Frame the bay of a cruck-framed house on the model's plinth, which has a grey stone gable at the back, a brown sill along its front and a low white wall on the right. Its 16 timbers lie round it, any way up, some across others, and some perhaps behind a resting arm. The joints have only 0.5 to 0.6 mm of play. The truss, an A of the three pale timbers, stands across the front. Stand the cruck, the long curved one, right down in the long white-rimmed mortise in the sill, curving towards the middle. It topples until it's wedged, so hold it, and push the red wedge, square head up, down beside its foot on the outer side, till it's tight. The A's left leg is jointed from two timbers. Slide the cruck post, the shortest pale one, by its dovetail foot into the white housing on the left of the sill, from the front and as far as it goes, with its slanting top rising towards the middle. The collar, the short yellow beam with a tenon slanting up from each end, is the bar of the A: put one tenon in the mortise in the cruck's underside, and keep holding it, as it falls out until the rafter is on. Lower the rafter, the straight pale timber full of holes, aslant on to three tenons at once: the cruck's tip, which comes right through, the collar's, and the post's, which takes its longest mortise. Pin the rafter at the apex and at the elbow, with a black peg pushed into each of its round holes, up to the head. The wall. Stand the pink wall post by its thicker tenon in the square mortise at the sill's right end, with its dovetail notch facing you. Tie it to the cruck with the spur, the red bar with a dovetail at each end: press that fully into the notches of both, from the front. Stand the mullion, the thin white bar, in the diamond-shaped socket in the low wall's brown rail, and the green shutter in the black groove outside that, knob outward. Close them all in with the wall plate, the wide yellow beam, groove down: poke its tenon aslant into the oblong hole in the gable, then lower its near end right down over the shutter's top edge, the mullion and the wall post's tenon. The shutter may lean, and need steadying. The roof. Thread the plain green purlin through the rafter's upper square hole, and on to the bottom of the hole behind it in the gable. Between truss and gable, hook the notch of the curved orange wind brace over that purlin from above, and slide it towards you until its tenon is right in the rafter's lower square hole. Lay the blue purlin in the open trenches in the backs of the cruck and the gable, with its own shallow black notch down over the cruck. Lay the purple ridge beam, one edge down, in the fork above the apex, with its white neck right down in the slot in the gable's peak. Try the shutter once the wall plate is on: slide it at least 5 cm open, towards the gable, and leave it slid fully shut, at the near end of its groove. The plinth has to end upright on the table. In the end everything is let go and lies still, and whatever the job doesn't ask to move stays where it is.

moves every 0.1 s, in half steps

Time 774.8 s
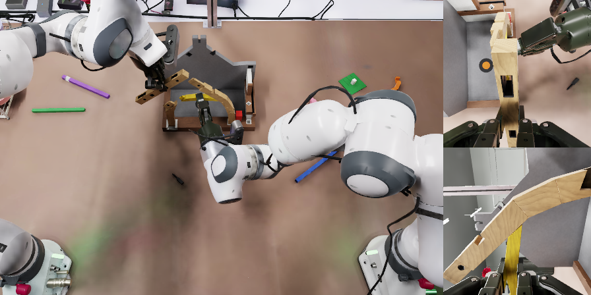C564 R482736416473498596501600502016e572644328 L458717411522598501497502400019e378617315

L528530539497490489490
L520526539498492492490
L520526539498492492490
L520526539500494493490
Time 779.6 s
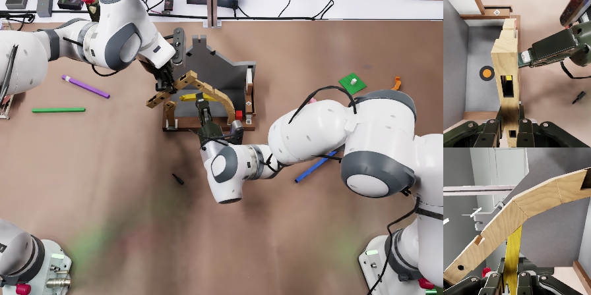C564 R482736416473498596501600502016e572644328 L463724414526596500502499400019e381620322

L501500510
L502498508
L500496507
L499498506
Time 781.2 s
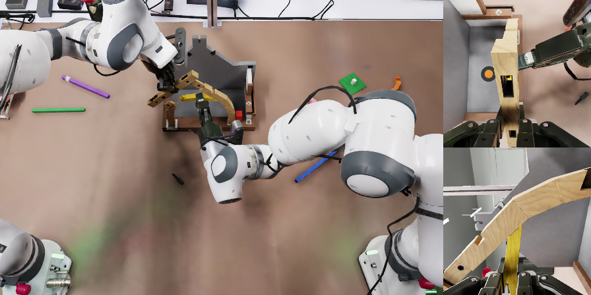C564 R482736416473498596501600502016e572644328 L464725415526597500501500400019e381620323

L508508503
L506506501
L504504500
L503504502
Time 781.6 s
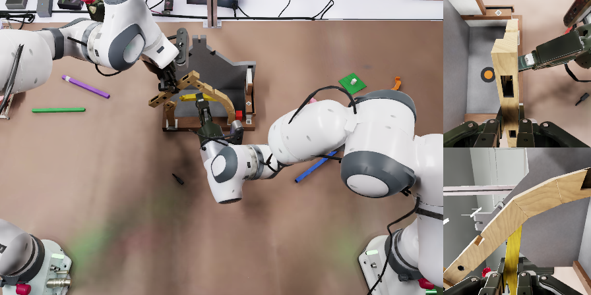C564 R482736416473498596501600502016e572644328 L465725415526597500501500400019e382621324

hold
hold
hold
hold
hold
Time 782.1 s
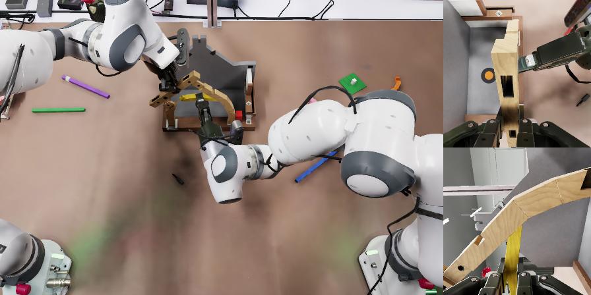C564 R482736416473498596501600502016e572644328 L465725415526597501501500400019e382621324

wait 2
L500502500
L503504499
L504506498
L506508499
L508510498
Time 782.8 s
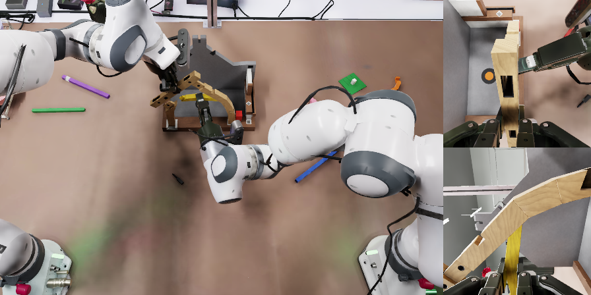C564 R482736416473498596501600502016e572644328 L466726415526597501501501400019e382621324

L511512497
L511514497
L513514499
L508512498
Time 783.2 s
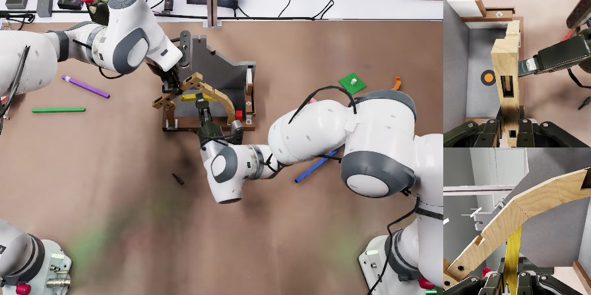C564 R482736416473498596501600502016e572644328 L467728415526597501502501400019e383622325

L506508499
L503504499
hold
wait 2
L501502498499502502490
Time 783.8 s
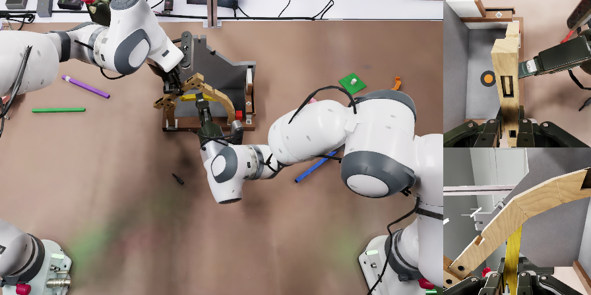C564 R482736416473498596501600502016e572644328 L468728415526597501501501400019e383622326

L501504498
L504506498
L504506498
L504506498
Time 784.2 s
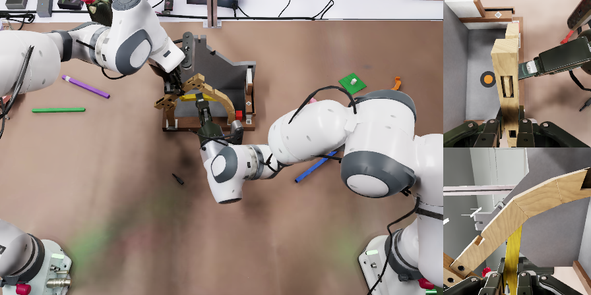C564 R482736416473498596501600502016e572644328 L469729415526597501501501400019e384622326

L504508498
L505508496
L507510497
L504508498
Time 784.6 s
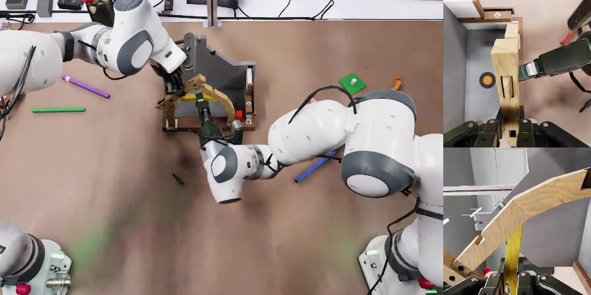C564 R482736416473498596501600502016e572644328 L469730415526597501501500400019e384623327

L504506498
L501504498
L501504498
L501504498
L501504498
L501504498
L501504498
L501504498
L501504498
L501504498
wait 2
L501504498
L501504498
L501506498
L504508498
L506510499
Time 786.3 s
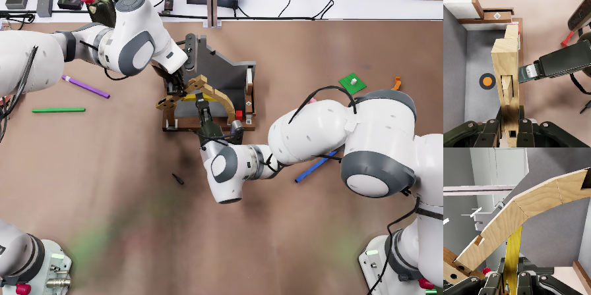C564 R482736416473498596501600502016e572644328 L470730415526597501501501400019e384623328

L507512497
L506510499
L504510498
L501506498
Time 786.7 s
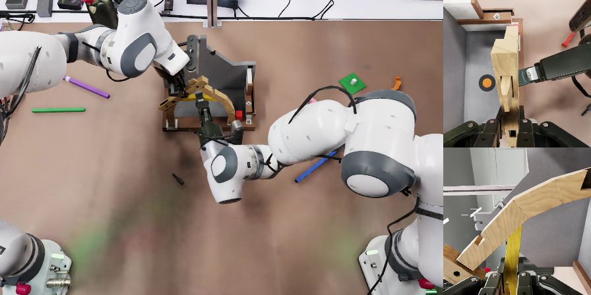C564 R482736416473498596501600502016e572644328 L471732415526597501501501400019e385623328

hold
L497500498
L497498498
L495498497
L495498497
L495498497
L495498497
L495498497
L495498497
L495498497
R502498501499498502514 L495498497
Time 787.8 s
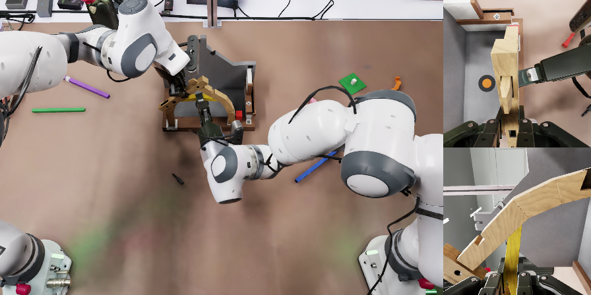C564 R482736416473498596501600502016e572644328 L471732415526597501501501400019e385624329

R502498501499498502505 L495498497
R502498501499498502505 L495498497
L497498501
R496500495 L497498501
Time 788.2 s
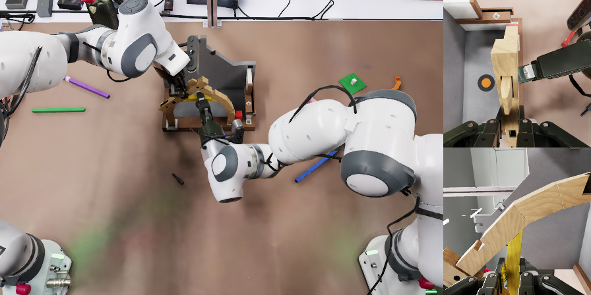C564 R483736417474498596501600502020e572644328 L471732415525597500501500400019e385624329

R495500492 L497498501
R495500492 L497498501
R495500492 L497498501
R495500492 L497498501
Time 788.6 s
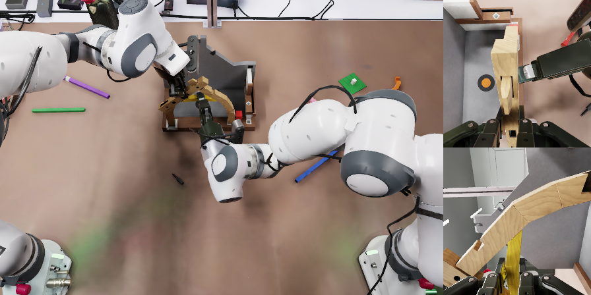C564 R483736417473498596500600502020e572644328 L471732415525597500501500400019e385624329

R495500492
R498498496
R499498497
hold
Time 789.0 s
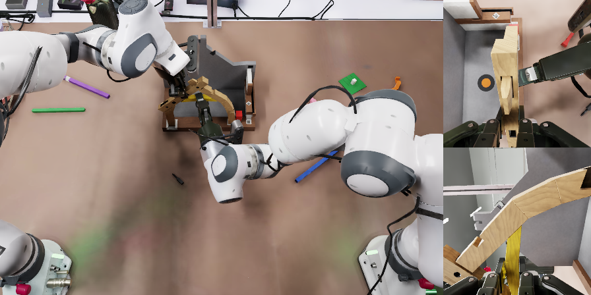C564 R482737416472499596500600502020e573644328 L471732415525597500501500400019e385624329

hold
hold
hold
hold
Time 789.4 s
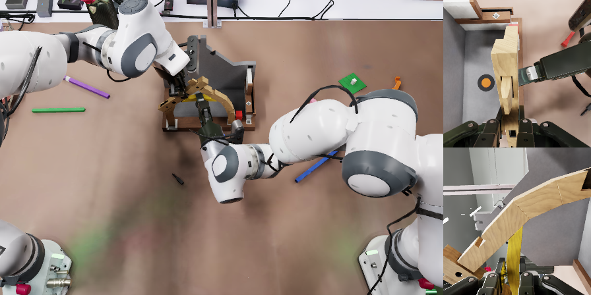C564 R482736416472499596500600501020e573644328 L471732415525597500501500400019e385624329

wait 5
L500500500502500501490
L503502499
L504504500
L507506500
L510508499
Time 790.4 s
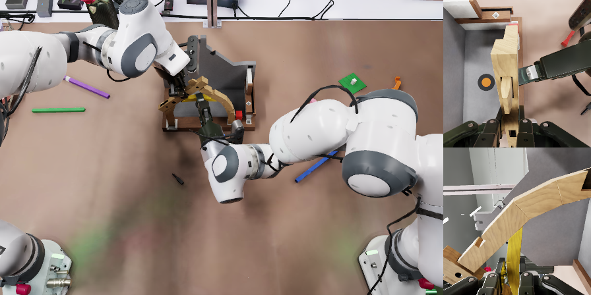C564 R482736416472499596500600501020e573644328 L471732415525597501500500400019e385624329

L512510500
L512510500
L512510500
L512510500
L512510500
L512510500
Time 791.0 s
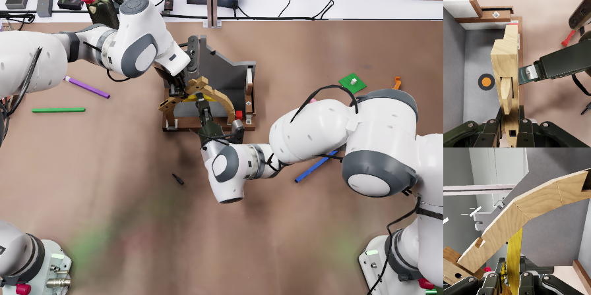C564 R482736416472499596500600501020e573644328 L471732415524597501500501400019e385624329

L512510500
L512510500
L512510500
L511510502
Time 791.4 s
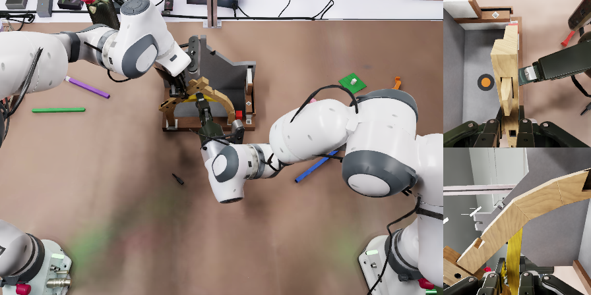C564 R482736416472499596500600501020e573644328 L472732415524597501500501400019e385624329

L508510503
L505508503
L502508504
L502508504
L502508504
L502508504
L502508504
L502508504
L502508504
L502508504
L502508504
L501506503
L500504504
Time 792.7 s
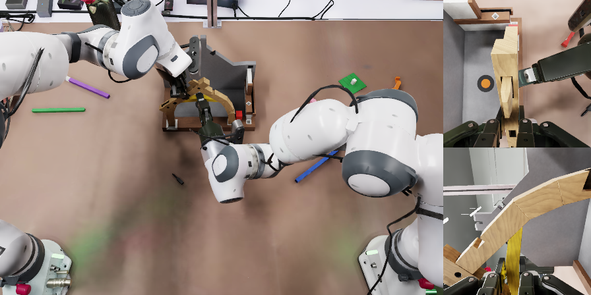C564 R482736416472499596500600501020e573644328 L472732415525597501500501400019e385624329

L500504504500500500514
L500504504500500500512
L500504504500500500512
L500502504500498500505
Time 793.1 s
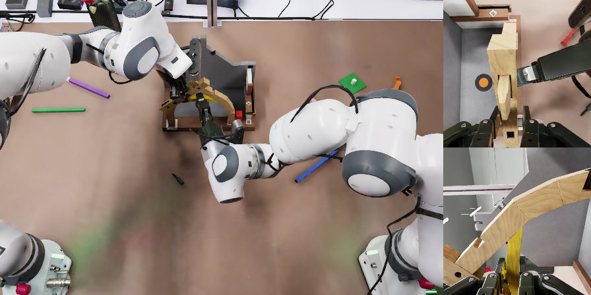C564 R482736416472499596500600501020e573644328 L472735414524597500500500400031e386624330

L503490507
L504480509
L503478507
L502480504
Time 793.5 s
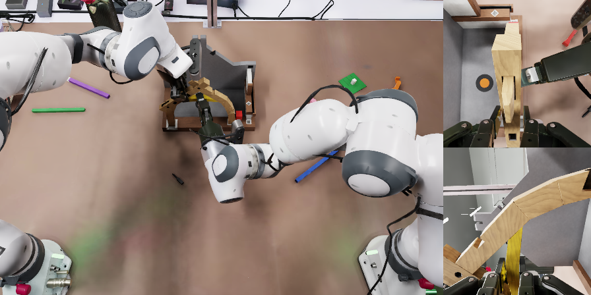C564 R482736416472499596500600501020e573644328 L472734415524597500501500400030e386625330

L500484500
L497490498
L496494495
R500500500500502500507 L493490496
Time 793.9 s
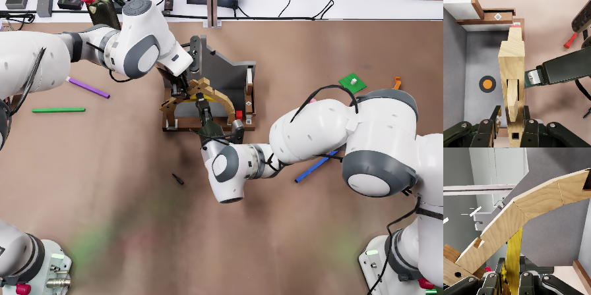C564 R482736416472499596500600501020e573644328 L473732416525597502501501400030e386624329

R500500500500502500507 L490484494
R501500491500502500507 L487472494
R504500482 L484462492
R508500472 L482454491
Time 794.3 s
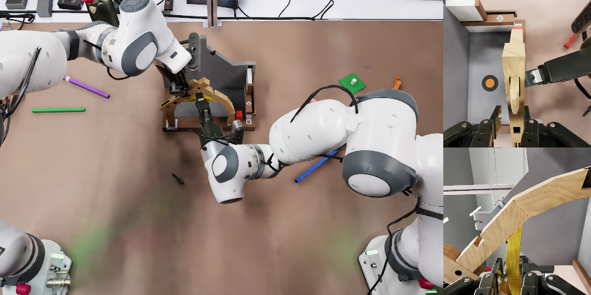C564 R482736416472499596500600501028e573644328 L472729416525597503501502400030e385623328

R512500465 L482452491
R519500462 L484456492
R524498470 L488470493
R528494470 L494484494
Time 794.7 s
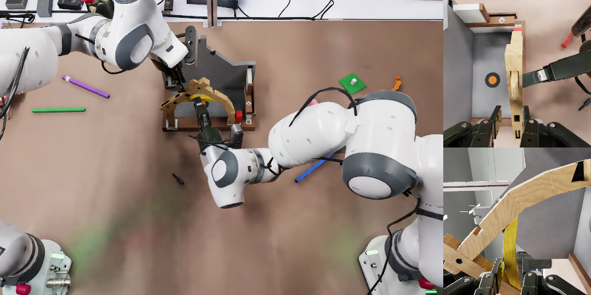C564 R481738412470499595501600501028e572644327 L470722416524597504501503400030e383621324

R530492471 L496496495
R531490470503506499500 L498502496
R533490471502506501500 L498502496
R534490469500508500500 L499502494
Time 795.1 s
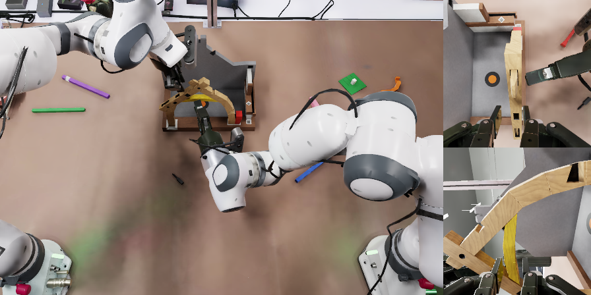C564 R481738409469499595501600501028e572643326 L469722415523597503501503400030e383621324

R534488469500508500500
R532488475500508500500 L504500498
R532488480502508501500 L508500498
R530488486502508501500 L508500498
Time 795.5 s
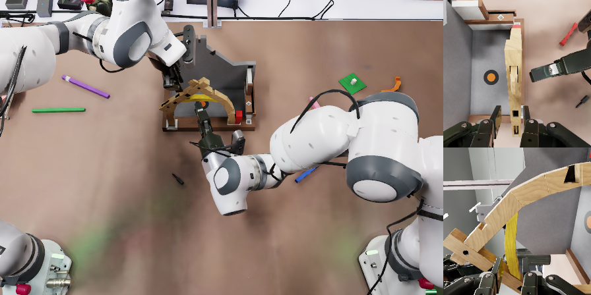C564 R482738407469499595501600501028e573642325 L468722415523597502502502400030e383621324

R531490489500508500500 L508502498
R528490489500508500500 L507502500
R527490491500508500500 L504504500
R522490491500506500500 L503504502
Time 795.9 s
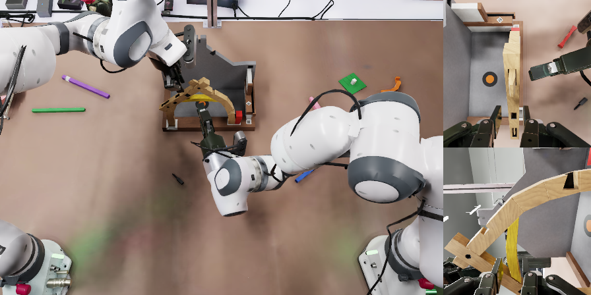C564 R484737406471499596500600501028e573642325 L469722415524597501502501400030e383621324

R514494492 L502504504
R508496495 L502504504
L502502504
hold
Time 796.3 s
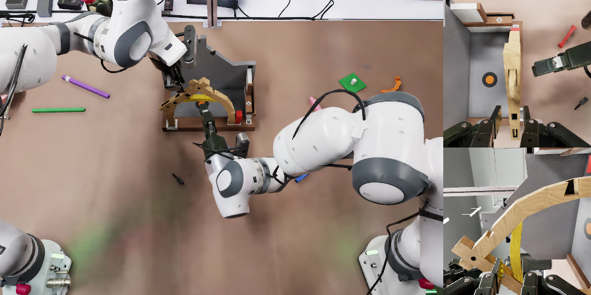C564 R485736405472499596500600501028e574640324 L469722415524597501501501400030e383621325

R498502503
R498502503
R498502503
R498502503
R498502503
R498502503
R498502503
R498502503
R500502496498508511500 L491482499499490502500
R504502490496514521500 L485464498496480502500
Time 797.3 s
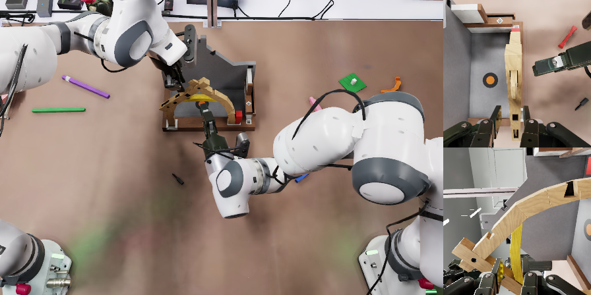C564 R486736405474499597499600501028e574640323 L470722415524597501502500400030e383621325

R504502482496520533500 L467446496493464503500
R500504477495522537500 L451432491492454505500
R500508474497526543500 L427428485491448506500
R498514473497528546500 L410432479491444506500
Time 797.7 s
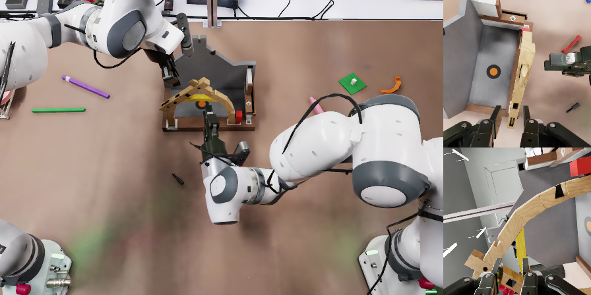C564 R489734402486498599481598499028e573641322 L465714416523597501521496402030e381620322

R493518481498520534500 L424452478494458506500
R493518484499518532500 L415468470494460506529
R500516486500520533500 L408480466492460505529
R503512488500520533500 L407486463493460503528
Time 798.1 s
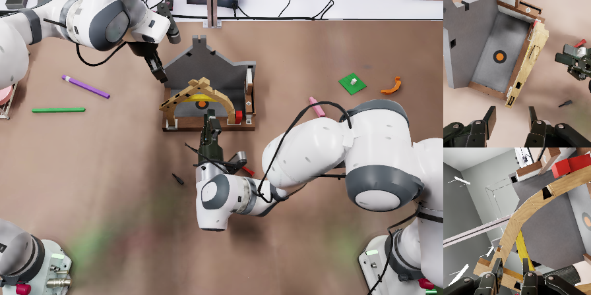C564 R491734399497498600465594501028e570644321 L455708415521598501539493408050e378617315

R501512484502520534500 L397484464493460503516
R500512481502518534500 L391484460495460504500
R503514481502520534500 L386484456493458503500
R506514480505520534500 L384486455493458503500
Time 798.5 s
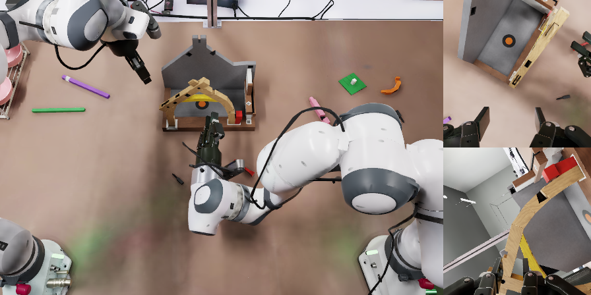C564 R493733396507497600451587506028e568646321 L442706413520598501554490416060e374615308

R506512480505520534500 L382488454493458503500
R507512481505520534500 L384492455494460501500
R501514487505516527500 L414494460496470502500
R504512486505516527500 L415496458497470501500
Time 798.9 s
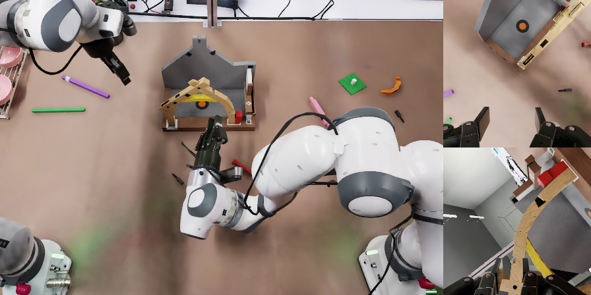C564 R496733393516497599440579512028e566648320 L428705410519598501566488426060e371614301

R507512485506518528500 L412498459496466502500
R511512483506520532500 L400498456494462501500
R504514486506514525500 L417498462497470501500
R505514484507514526500 L414500460497468501500
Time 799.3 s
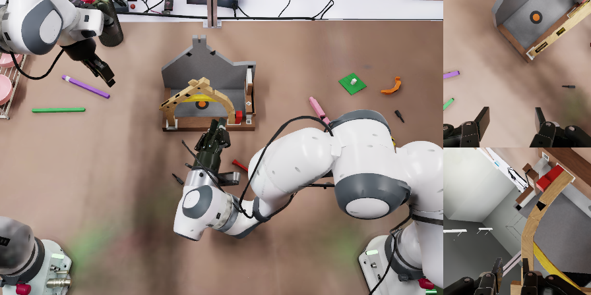C564 R498732391524498597432571518028e565649319 L417705408519598501575486435060e369614295

R510512485509516527500 L412502459496466500500
R516512482510520532500 L403504455494460499500
R509512486508516524500 L423502461496468500500
R511512486509516527500 L421504460496466500500
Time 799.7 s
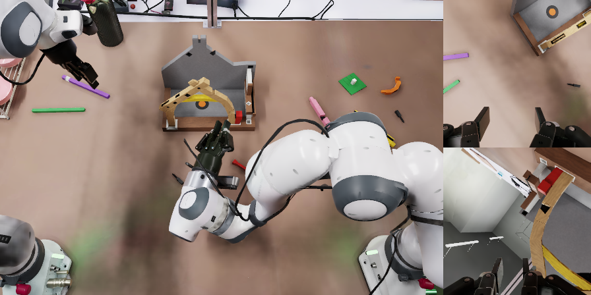C564 R502732389531497595426561526028e564650319 L405706405519598501583484446060e367614290

R517510485510520530500 L420508459496462500500
R517510485511520531500 L421510460494462499500
R523508482514522535500 L413518457492456497500
R530510479518526539500 L409524457492450497500
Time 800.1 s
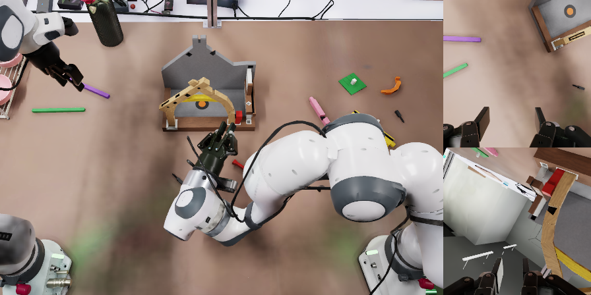C564 R506731387541498591420548537028e564651319 L394707403520598500590482461060e366614287

R540510478520530543500 L418536458490444496500
R542508479523530545500 L428546460490442496500
R545508481526530545500 L450562466490440496500
R548508483527530543500 L466574476492440495500
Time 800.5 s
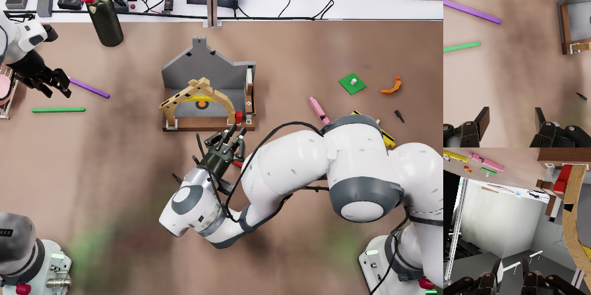C564 R514730384554499584419526553028e563652319 L384714399522598499597478487060e366614285

R551508487527532543500 L481558481495456497500
R555508492528532541500 L487538487498472499500
R559508497531532541500 L493518493502484501500
R563506502531532541500 L495508497503488502500
